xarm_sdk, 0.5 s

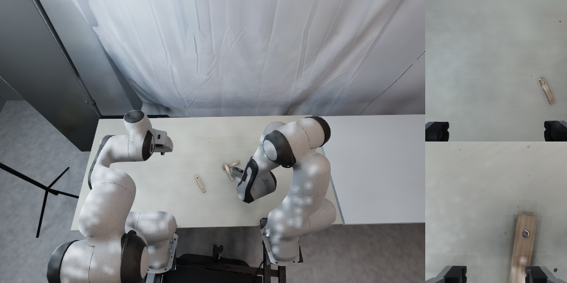R 245 -169 38, -7 5 -100, -55 -84 -1, 46. L 326 290 326, -1 0 -100, -3 -100 0, 78. Camera -163 42 1281, 49 -3 -87, -5 -100 0
right.set_servo_cartesian([245.3, -169.0, 38.1, -179.7, 4.9, -33.3])
right.set_gripper_position(498)
left.set_servo_cartesian([325.6, 289.6, 326.3, 179.8, 0.8, -1.8])
left.set_gripper_position(850)

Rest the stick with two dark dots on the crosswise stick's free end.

right.set_servo_cartesian([223.1, -186.0, 27.2, -180.1, 5.2, -40.5])
right.set_gripper_position(495)
